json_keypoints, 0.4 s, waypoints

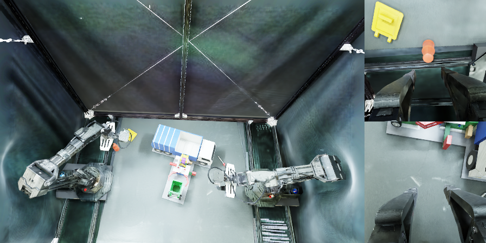R -6 -191 161, 7 50 -87, 100 -8 3, 36. L 199 375 134, 7 -3 -100, -100 5 -7, 37. Camera -218 11 1257, 44 -2 -90, 3 -100 3
{"right": {"points": [-13.7, -250.7, 264.8, -33.5, -189.0, 160.0, 22.1, -193.2, 161.9]}, "left": {"points": [190.7, 378.8, 253.7, 170.7, 376.6, 132.0, 227.7, 373.5, 136.1]}}

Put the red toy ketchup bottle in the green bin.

{"right": {"points": [-13.8, -250.7, 264.8, -33.1, -189.0, 160.1, 21.6, -193.1, 161.9]}, "left": {"points": [201.7, 384.4, 231.9, 173.1, 382.8, 111.9, 229.8, 380.2, 111.9]}}
